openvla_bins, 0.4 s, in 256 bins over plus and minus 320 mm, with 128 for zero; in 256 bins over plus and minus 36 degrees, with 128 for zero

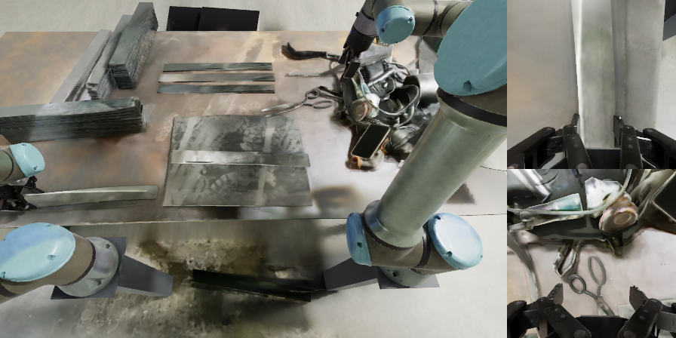R 314 -343 865, -10 42 90, -13 89 -43, 88. L -703 98 780, -1 50 86, 5 86 -50, 47. Camera 747, 1 -50 -87

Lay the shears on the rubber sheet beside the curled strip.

93 148 163 119 105 58 255 128 128 128 128 128 128 21
